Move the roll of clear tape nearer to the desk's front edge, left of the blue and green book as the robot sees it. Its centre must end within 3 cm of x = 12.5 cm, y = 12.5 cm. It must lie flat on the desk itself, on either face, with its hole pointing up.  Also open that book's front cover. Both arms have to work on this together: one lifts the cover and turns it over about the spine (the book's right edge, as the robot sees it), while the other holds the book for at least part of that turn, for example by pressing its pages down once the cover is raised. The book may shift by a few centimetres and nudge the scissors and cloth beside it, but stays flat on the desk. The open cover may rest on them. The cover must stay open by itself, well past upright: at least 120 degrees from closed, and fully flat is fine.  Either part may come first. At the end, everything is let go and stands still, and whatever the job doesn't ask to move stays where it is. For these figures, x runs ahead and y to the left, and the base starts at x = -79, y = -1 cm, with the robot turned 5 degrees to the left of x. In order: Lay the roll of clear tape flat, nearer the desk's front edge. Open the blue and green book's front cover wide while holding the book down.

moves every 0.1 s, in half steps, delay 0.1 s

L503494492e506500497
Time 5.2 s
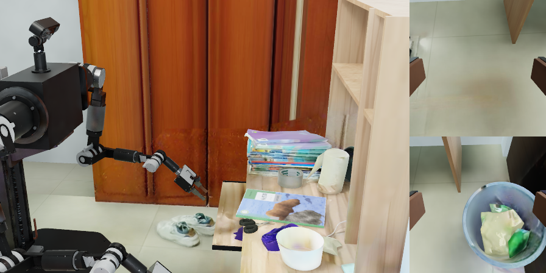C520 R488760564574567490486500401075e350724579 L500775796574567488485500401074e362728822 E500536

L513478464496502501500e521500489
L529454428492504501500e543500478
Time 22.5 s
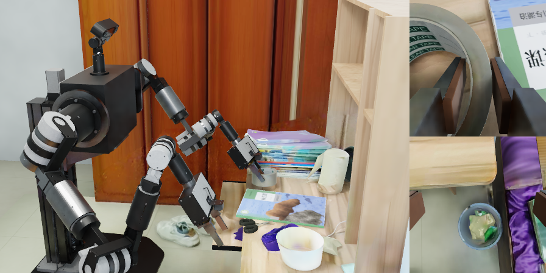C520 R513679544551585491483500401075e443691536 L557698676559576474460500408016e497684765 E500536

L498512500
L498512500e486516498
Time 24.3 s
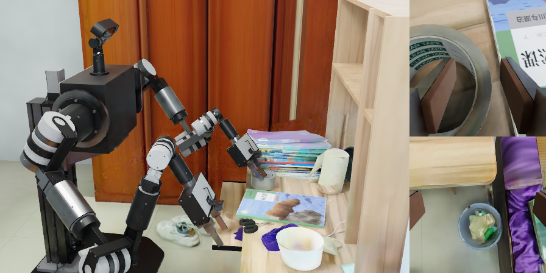C520 R513679544551585491483500401075e443691536 L556695676559576474460500408030e496684764 E500536

L500474500
L500476498
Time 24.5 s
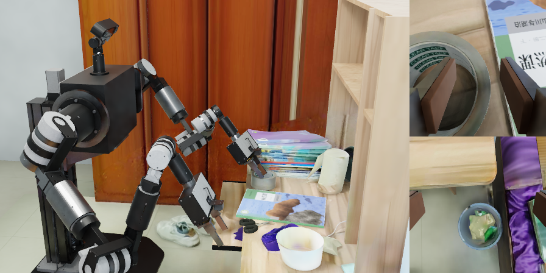C520 R513679544551585491483500401075e443691536 L556692677559576474460500408030e497683763 E500536

L500488498
hold
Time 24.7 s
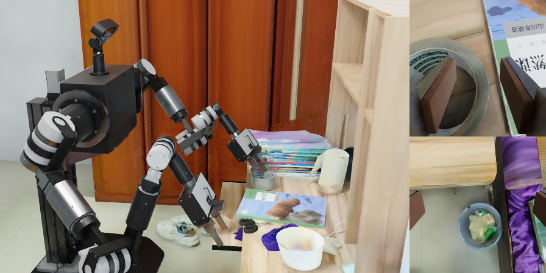C520 R513679544551585491483500401075e443691536 L556690676559576474460500408030e497682763 E500536

hold
hold
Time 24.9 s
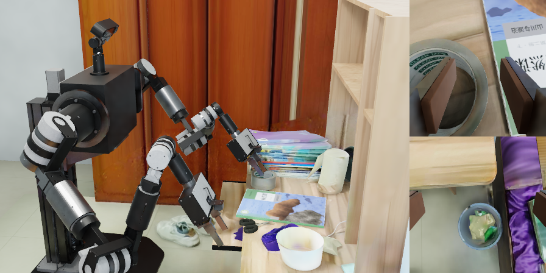C520 R513679544551585491483500401075e443691536 L556690676559576474460500408030e497682763 E500536

L514500498500504498500e505496505
L549502489499508496500e519484515
L585500485499512494500e530470523
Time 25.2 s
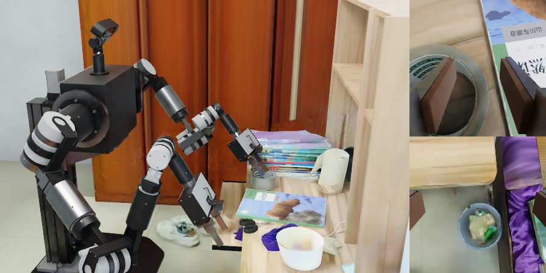C520 R513679544551585491483500401075e443691536 L559690675559576472458500409030e498681764 E500536

L604494490497514492500e535464528
L597490497494510491500e531468529
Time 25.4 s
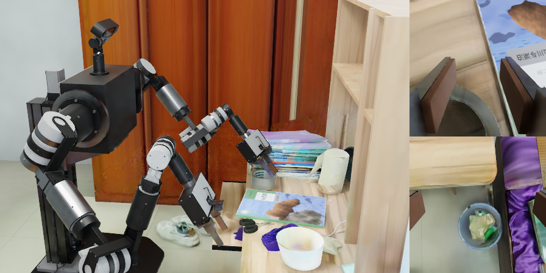C520 R513679544551585491483500401075e443691536 L569690673560574468453500412030e502678766 E500536

L565492503497506494500e522478519
L525496504e509490507
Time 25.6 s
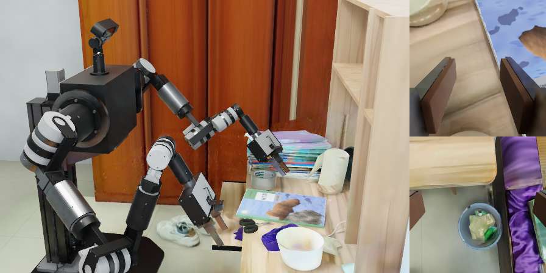C520 R513679544551585491483500401075e443691536 L578689673560571465450500414030e504675769 E500536

L504498501
hold
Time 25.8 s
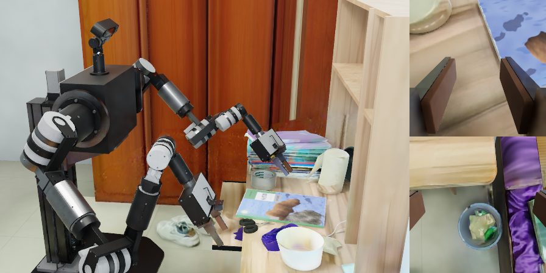C520 R513679544551585491483500401075e443691536 L580689673560571464449500414030e505674769 E500536

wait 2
R508506513502502502500e506502511
R530516545509504505500e527504536
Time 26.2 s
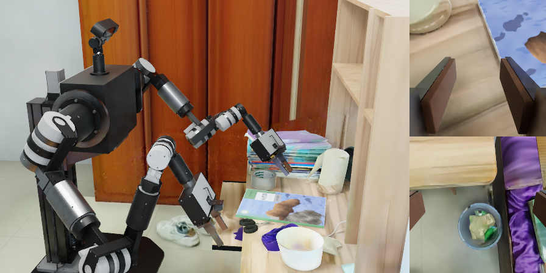C520 R513679545551586491483500402075e443691537 L580689673560571464449500414030e505674769 E500536

R555528592516506509500e549502569
R571536638519506515500e565498602
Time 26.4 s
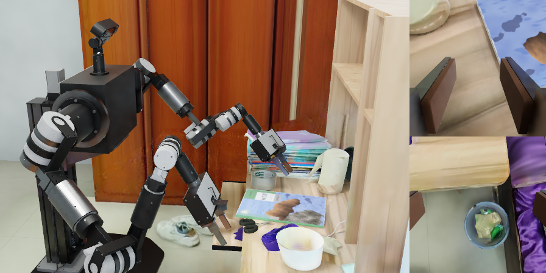C520 R517682551549587494480504402075e446691542 L580689673560571464449500414030e505674769 E500536

R576538675519506517500e574492629
R571536707516508520500e571484650
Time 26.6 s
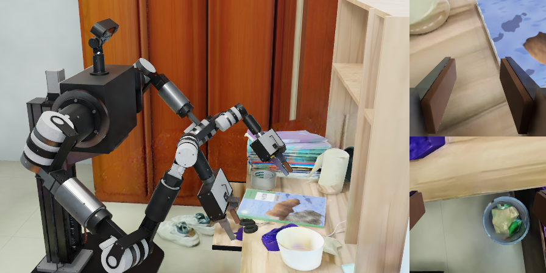C520 R525686567543590499477510403075e454691554 L580689673560571464449500414030e506674769 E500536

R557532728508508521500e563472663
R537522733499506516500e550464666
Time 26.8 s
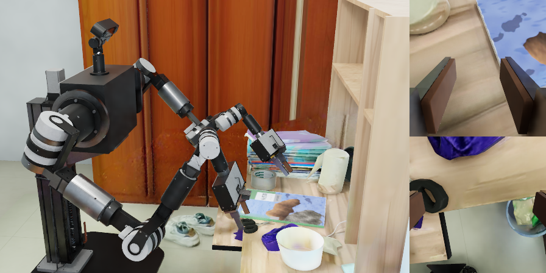C520 R532690590536593502472513405075e461689571 L580689673560571464449500414030e505674769 E500536

R515514723492506514500e534460660
R498506697487506508500e519458645
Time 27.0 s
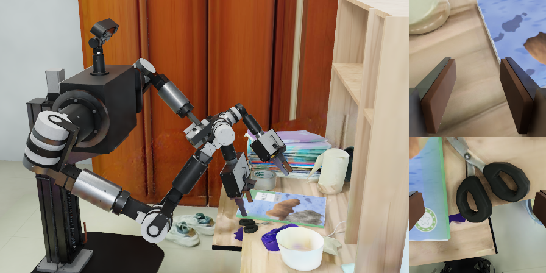C520 R536692615530595499468510406075e466685588 L580689673560571464449500414030e505674769 E500536

R488500665487504504500e507462623
R485498622488502502500e500470591
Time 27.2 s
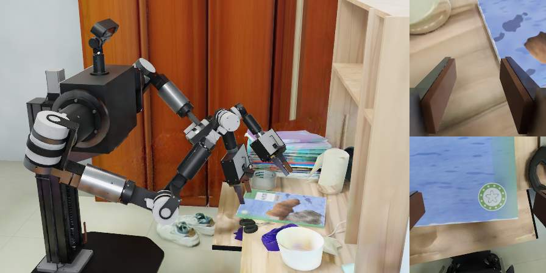C520 R536693630528596495466505406075e468681600 L580689673560571464449500414030e505674769 E500536

R488498571494502499500e497482553
R496498525e497496519
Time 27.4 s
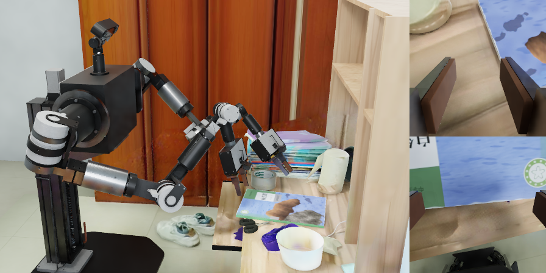C520 R534693646527596490465501406075e468678611 L580689673560571464449500414030e505674769 E500536

hold
hold
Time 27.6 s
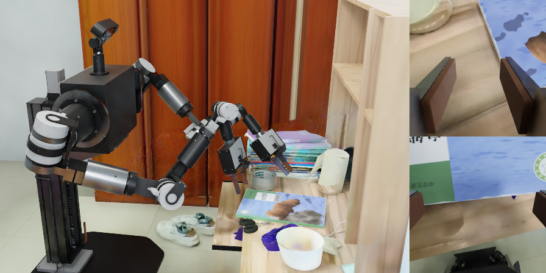C520 R534693647528596490464500407075e467677613 L580689673560571464449500414030e505674769 E500536

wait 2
R492508501501500508500
R486518502505502515500
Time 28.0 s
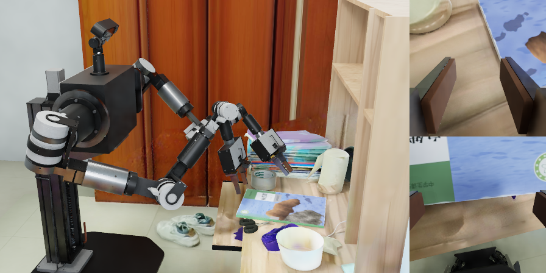C520 R533693647526596490464500407075e467677613 L580689673560571464449500414030e505674769 E500536

R486520502507502519500
R486520502507502519500
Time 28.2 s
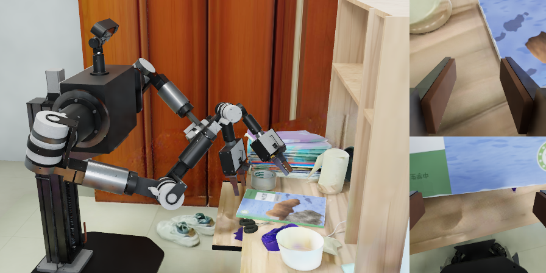C520 R532695648520598492464500407075e468676613 L580689673560571464449500414030e505674769 E500536

R486520502507502517500
R486520502507502519500
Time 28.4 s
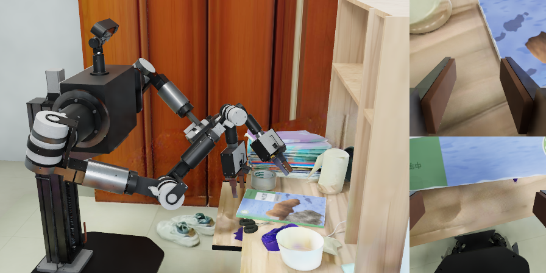C520 R530697648513599495463500407075e468676614 L580689673560571464449500414030e505674769 E500536

R486520502507502519500
R486520502507502519500
